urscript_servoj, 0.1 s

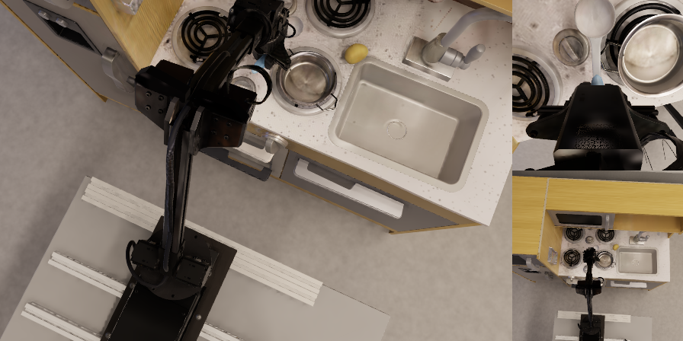R joints 4 33 7 1 47 22, 365 28 78, 2 0 -100, -30 -95 0, 17. Camera 63 -93 832, 15 7 -99, 42 -91 0
servoj([0.0751, 0.5842, 0.1284, 0.0130, 0.8147, 0.3781])
rq_move(178)

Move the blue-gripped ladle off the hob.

servoj([-0.0500, 0.5973, 0.1077, 0.0140, 0.8269, 0.3402])
rq_move(255)
